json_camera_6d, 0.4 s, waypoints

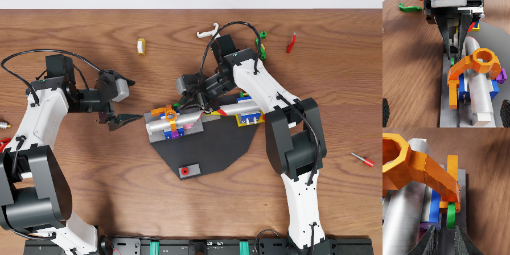R -20 -64 902, -77 40 49, -26 -91 32, 17. L -148 -71 822, 84 -6 54, 24 93 -27, 94. Camera 908, 0 -32 -95
{"right": {"position": [-0.020, -0.064, 0.902], "rotation": [-0.578, -0.118, -0.808, -0.263, -0.910, 0.321], "gripper": 0.017}, "left": {"position": [-0.148, -0.071, 0.822], "rotation": [0.482, -0.361, -0.799, 0.244, 0.931, -0.273], "gripper": 0.094}}

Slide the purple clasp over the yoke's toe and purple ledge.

{"right": {"position": [0.027, -0.103, 0.873], "rotation": [-0.585, -0.138, -0.799, -0.194, -0.933, 0.304], "gripper": 0.034}, "left": {"position": [-0.162, -0.077, 0.829], "rotation": [0.593, -0.371, -0.714, 0.253, 0.928, -0.272], "gripper": 0.095}}
